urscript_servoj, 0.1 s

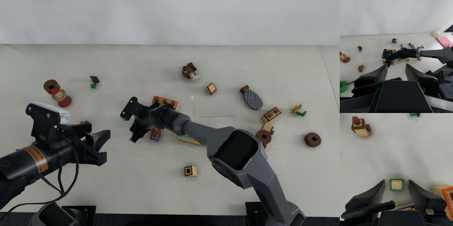R joints 49 129 -89 17 25 -26, 334 123 29, 25 43 -87, 87 -49 0, 56. L joints -36 45 -62 -2 62 -17, 177 163 365, 61 -45 -65, -39 -89 25, 44. Camera 2 2 849, 42 1 -91, 1 -100 0
servoj([0.8595, 2.2572, -1.5478, 0.2960, 0.4310, -0.4461]) # right
rq_move(111) # right
servoj([-0.6216, 0.7799, -1.0882, -0.0386, 1.0829, -0.2994]) # left
rq_move(142) # left

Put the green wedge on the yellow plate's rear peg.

rq_move(214) # right
servoj([-0.6216, 0.7788, -1.0882, -0.0386, 1.0829, -0.2994]) # left
rq_move(140) # left
